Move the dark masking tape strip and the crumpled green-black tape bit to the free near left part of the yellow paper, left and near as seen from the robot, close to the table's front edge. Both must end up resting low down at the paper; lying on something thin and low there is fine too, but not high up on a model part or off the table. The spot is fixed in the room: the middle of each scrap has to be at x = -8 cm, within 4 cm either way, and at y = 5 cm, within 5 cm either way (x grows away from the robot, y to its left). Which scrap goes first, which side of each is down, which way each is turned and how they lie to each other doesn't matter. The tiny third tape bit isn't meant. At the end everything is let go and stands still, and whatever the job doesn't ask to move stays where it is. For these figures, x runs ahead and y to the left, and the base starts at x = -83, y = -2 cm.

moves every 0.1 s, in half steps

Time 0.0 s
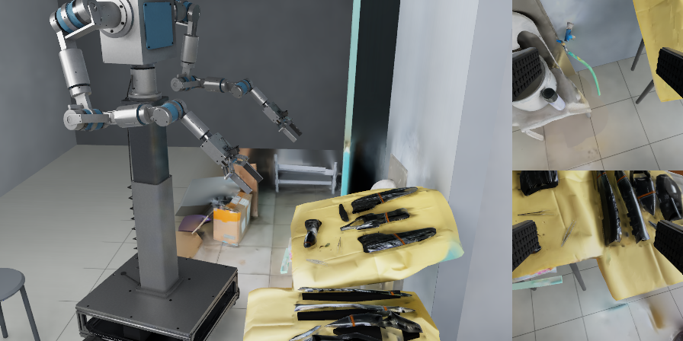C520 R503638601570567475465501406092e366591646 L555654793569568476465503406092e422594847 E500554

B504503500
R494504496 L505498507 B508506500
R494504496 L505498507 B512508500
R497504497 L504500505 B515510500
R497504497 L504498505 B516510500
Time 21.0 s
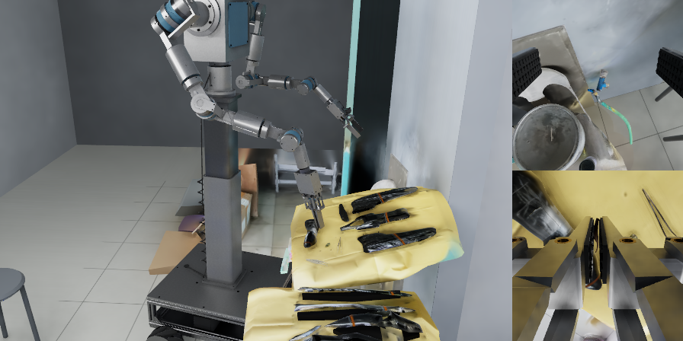C520 R561693645529596498561481423004e460586655 L634654809569568476464503407092e500594863 E500554

hold
R508496522
R517492541
R525488567
R530486585
R528486603
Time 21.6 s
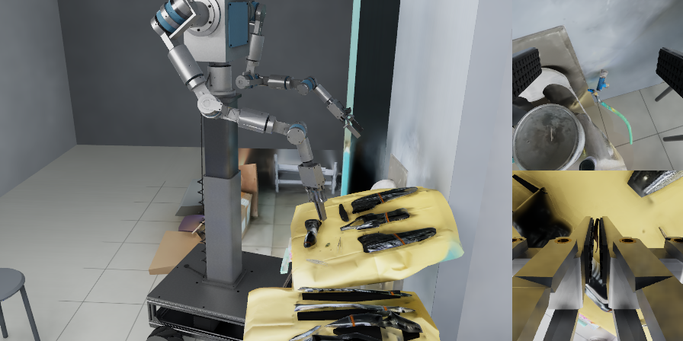C520 R566691660528596498560481422004e464586663 L634654809569568476464503407092e500594863 E500554

R524488611
R520494616
R516498616
R508506614
R502514614
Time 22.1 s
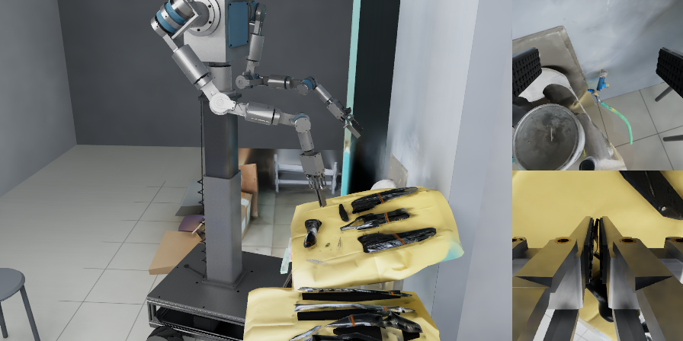C520 R569691691528596498560481422004e470585678 L634654809569568476465503407092e500594863 E500554

R500530598
R500540579
R504540550
R507540525
R506528511
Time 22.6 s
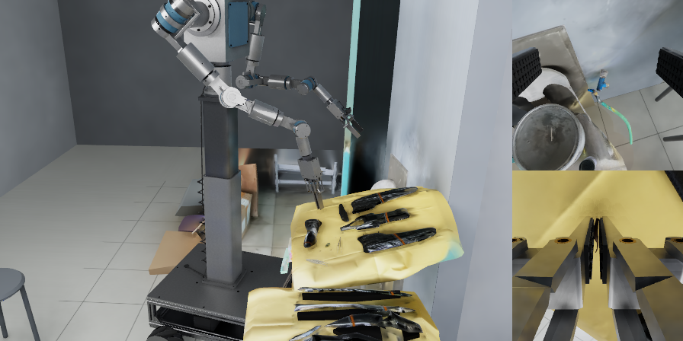C520 R569702705528596498560481422004e476581688 L634654809569568476465503407092e500594863 E500554

R508516504
R505510502
R503506501
hold
hold
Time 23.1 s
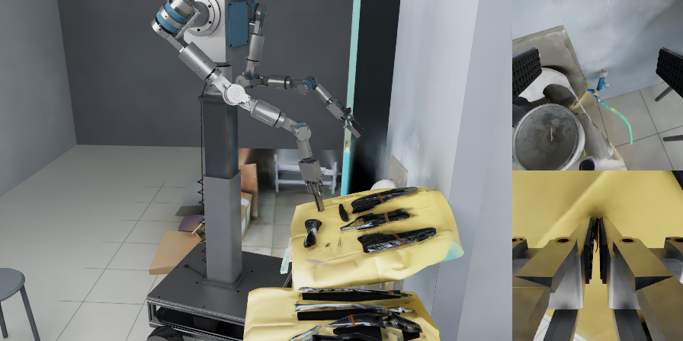C520 R570704705528596498560481422004e479579690 L634654809569568476465503407092e500594863 E500554

hold
hold
R501498502500500500514
R501498502500500500513
R500496500498500501510
R497494499
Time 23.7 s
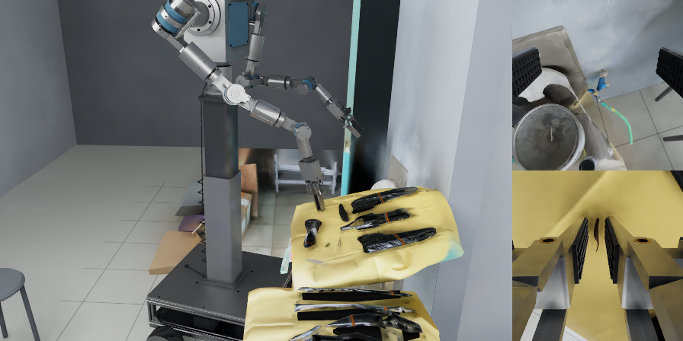C520 R571704706528596498560481423015e478580689 L634654809569568476465503407092e500594863 E500554

R494478500502502499500
R489462498502506499500
R481446477502510499509
R478434459504514499509
R475448426504516500512
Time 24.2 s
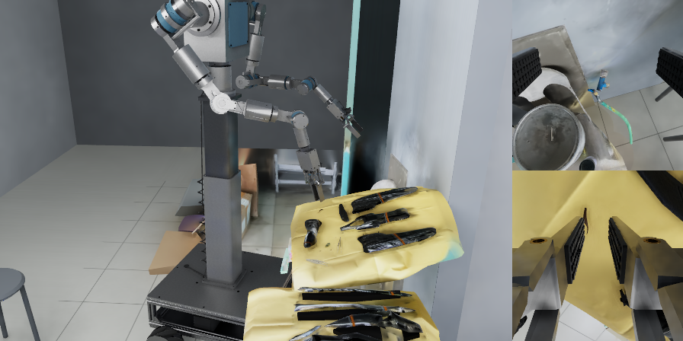C520 R567690700529596498554482417023e467586683 L634654809569568476465503407092e500594863 E500554

R476460402504518500509
R482472389504518500512
R487482385504518500508e478504436
R488490387504520500511
R488496387504518500509
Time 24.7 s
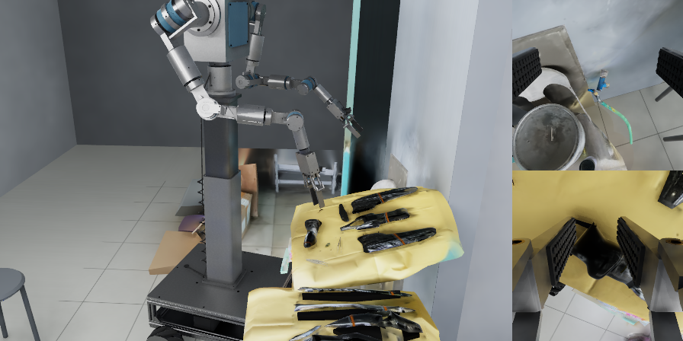C520 R563685671528596498539487409038e460589668 L634654809569568476465503407092e500594863 E500554

R494500385504518500512
R494502385504518500509
R496506386506518498507
R497512388506518498500
R499520406504516500500
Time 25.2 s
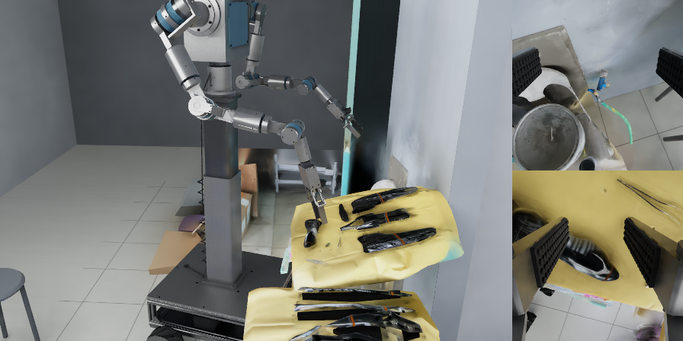C520 R561687643528596498525491404048e460586657 L634654809569568476465503407092e500594863 E500554

R506526423502514499500
R510528453502510499500
R509528479502508499500
R507522491
R506514498
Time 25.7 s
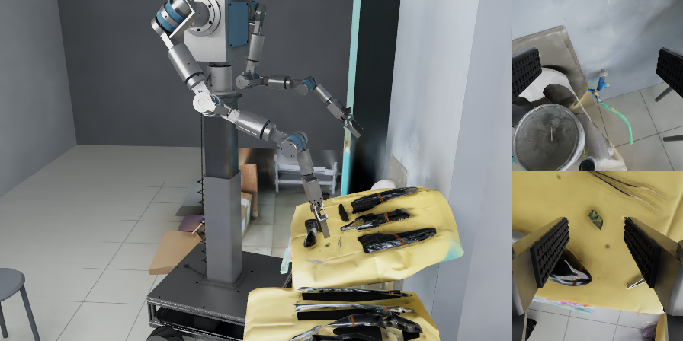C520 R563694631528596497516492402048e466583654 L634654809569568476465503407092e500594863 E500554

R504506500
hold
hold
hold
R500502500498492501482
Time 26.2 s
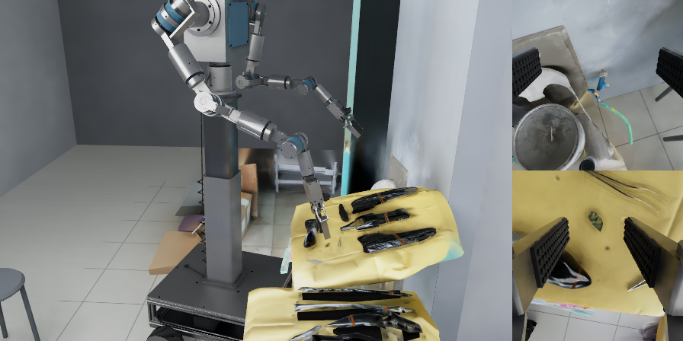C520 R563695631528596497517492402045e467582654 L634654809569568476465503407092e500594863 E500554

R499504498496484501482
R504508499494474500488
R506514498490464502500
R504516499490462502500
R506514500489460500500
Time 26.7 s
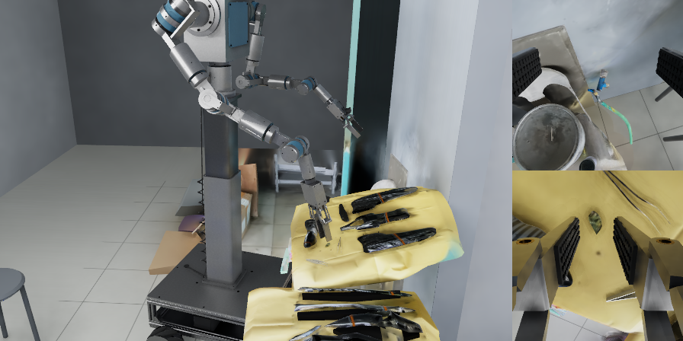C520 R564699630528596498547484413030e470580653 L634654809569568476465503407092e500594863 E500554

R504514500487460500500
R506514498488462502500
R506514500490464502500
R506512500492466501500
R504510500496482500500
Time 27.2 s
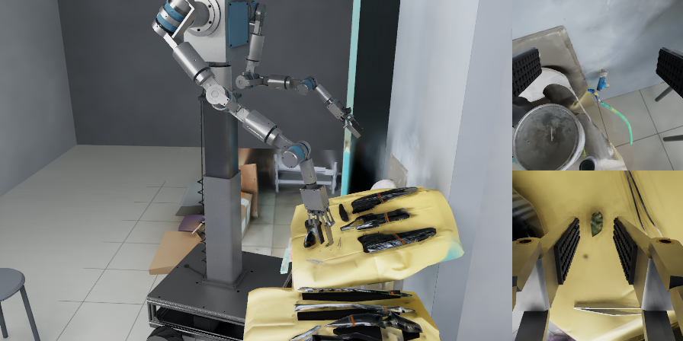C520 R565703630528596498573477436030e475578653 L634654809569568476465503407092e500594863 E500554

R504506500
R503504501
hold
hold
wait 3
R500504500
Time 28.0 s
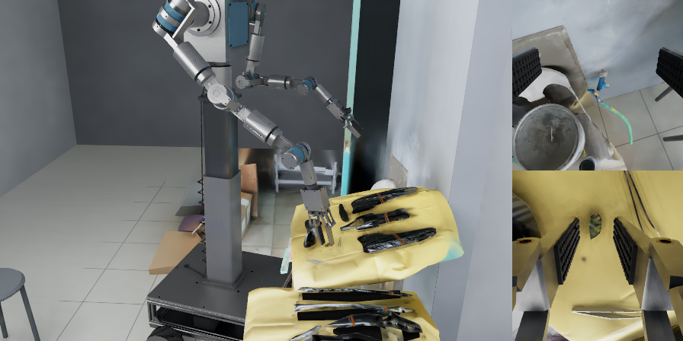C520 R565704630528596498574477436030e476577654 L634654809569568476465503407092e500594863 E500554

R500506500
R500504500
R500504500
R503504501
R503504501
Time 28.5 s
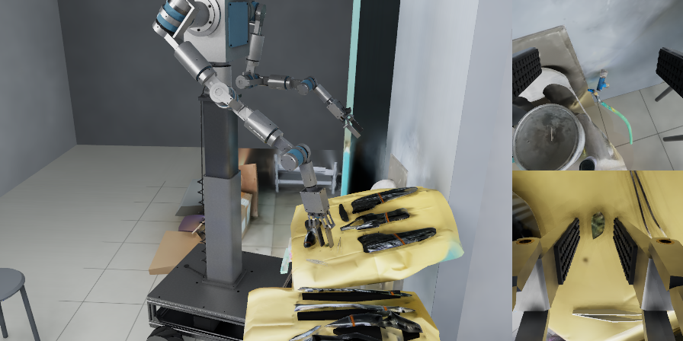C520 R565705630528596498574477436030e478576654 L634654809569568476465503407092e500594863 E500554

R502504499
R502504499
R500500500
R500500500
hold
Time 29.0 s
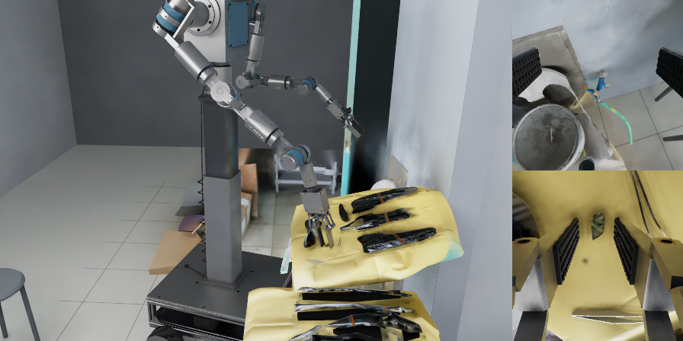C520 R565706630528596498574477437031e479575654 L634654809569568476464503407092e500594863 E500554

R500498500
R500496500
hold
R500500500500500500470
R500500500500500500470
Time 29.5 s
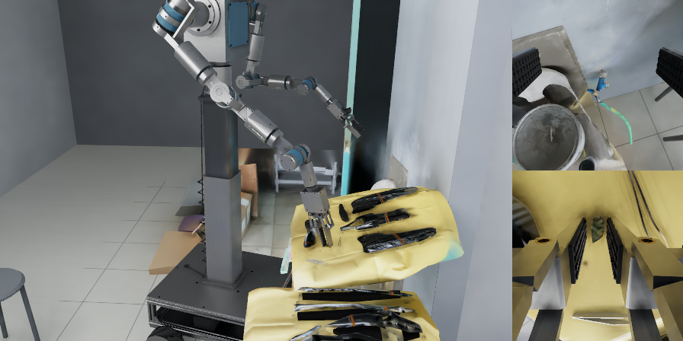C520 R565705631528596498574477436014e478576654 L634654809569568476464503407092e500594863 E500554

R500498500500500500483
R495498498500500500491
R498496501500500500492
R498500501500500500492
R498490501
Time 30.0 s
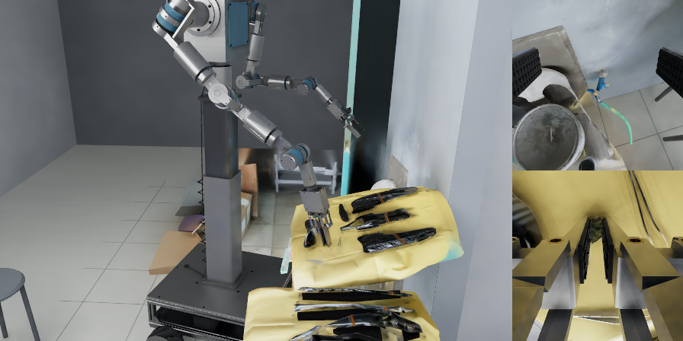C520 R565705631528596498574477436010e477577654 L634654809569568476464503407092e500594863 E500554

R494480500
R487466500
R483454500
R480456499
R485460499
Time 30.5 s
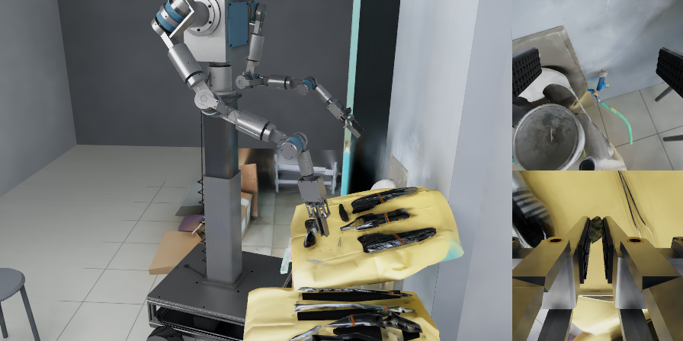C520 R563694632529596498574477437010e465582651 L634654809569568476464503407092e500594863 E500554

R491480499
R496496500
hold
hold
hold
R506496521
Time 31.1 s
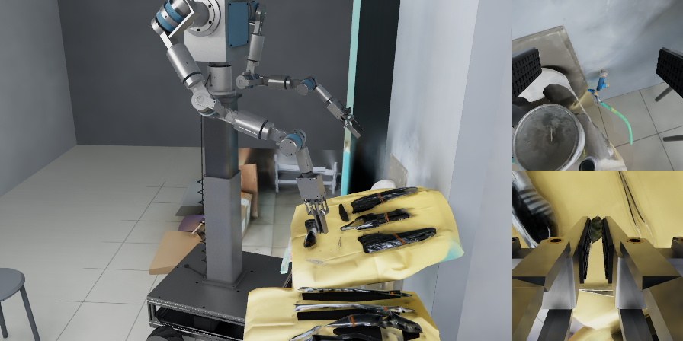C520 R562692632528596498574477437010e463583651 L634654809569568476464503407092e500594863 E500554

R514492542
R517490568
R518490589
R518492606
R514494612
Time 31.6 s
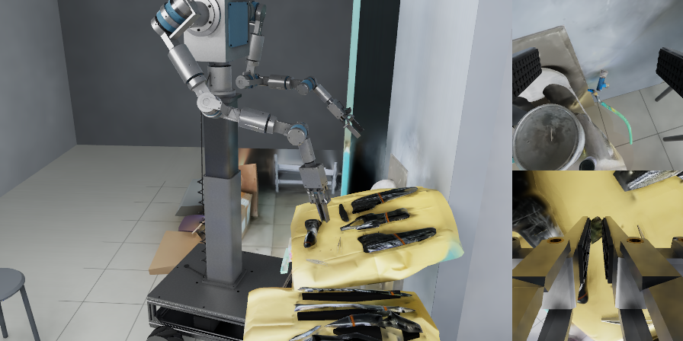C520 R566690650529596498573477436010e465585658 L634654809569568476464503407092e500594863 E500554

R509498616
R507500617
R503508616
R498516614
R497530595
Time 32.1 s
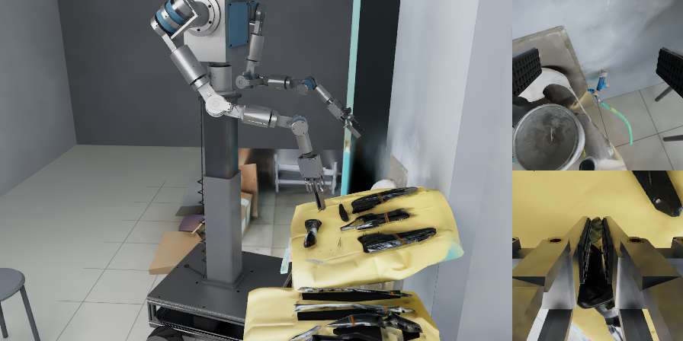C520 R567693684528596498574477436010e467587674 L634654809569568476464503407092e500594863 E500554

R500542579
R504542550
R507538525
R508528510
R508518504
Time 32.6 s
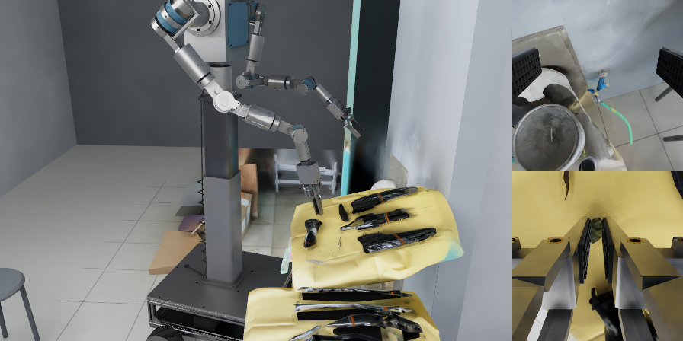C520 R567703693528596498574477436010e471585681 L634654809569568476465503407092e500594863 E500554

R505510502
R503504503
R503500501
R503500501
hold
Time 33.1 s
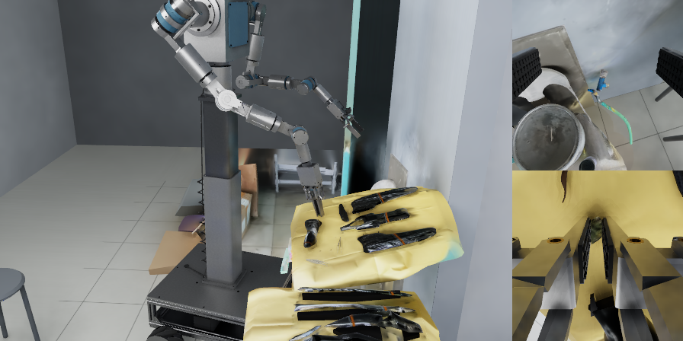C520 R568704693528596498574477436010e473583682 L634654809569568476465503407092e500594863 E500554

hold
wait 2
R500498500498500501514
R500498500498500501513
R500496500500500500511
R497496499
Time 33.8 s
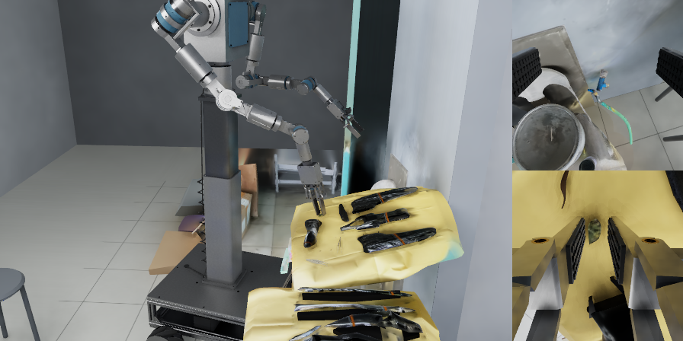C520 R569703694529596498574477437020e473584682 L634654809569568476465503407092e500594863 E500554

R494482502500500500512
R490468502500500500512
R485448501500500500531
R479434501498502501525
R476424505498502501540
